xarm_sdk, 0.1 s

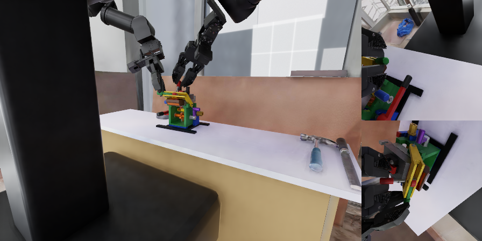R 265 -17 196, 14 62 -77, -65 65 40, 13. L 226 56 158, -39 -53 -75, 81 20 -55, 15. Camera -368 -459 231, 80 55 -25, 57 -82 0
right.set_servo_cartesian([265.0, -16.8, 195.6, 152.2, 29.7, -149.7])
right.set_gripper_position(131)
left.set_servo_cartesian([226.0, 55.5, 158.5, -143.7, 20.6, 118.3])
left.set_gripper_position(152)

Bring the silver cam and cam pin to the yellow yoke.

right.set_servo_cartesian([262.9, -16.6, 194.4, 151.9, 29.6, -150.2])
right.set_gripper_position(0)
left.set_servo_cartesian([225.9, 55.4, 158.6, -143.7, 20.6, 118.4])
left.set_gripper_position(0)
